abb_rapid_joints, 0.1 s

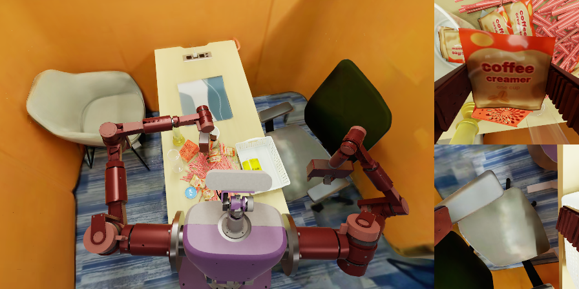R joints 158 -46 55 116 -107 125 -125, 308 -417 165, -2 -2 -100, 3 100 -3, 92. L joints -22 77 7 -88 -95 84 16, 495 115 125, 0 -1 -100, -100 0 0, 59. Camera -91 45 1225, 47 1 -88, 2 -100 0
T_ROB_R: MoveAbsJ [157.9,-46.3,55.4,115.9,-106.8,124.9,-124.9], vmax, fine, tool0;
T_ROB_R: g_MoveTo 92.0;
T_ROB_L: MoveAbsJ [-21.7,76.5,7.2,-88.0,-95.0,83.7,15.8], vmax, fine, tool0;
T_ROB_L: g_MoveTo 59.5;

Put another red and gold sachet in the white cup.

T_ROB_L: MoveAbsJ [-22.2,81.1,7.3,-75.3,-96.7,84.6,23.5], vmax, fine, tool0;
T_ROB_L: g_MoveTo 49.2;
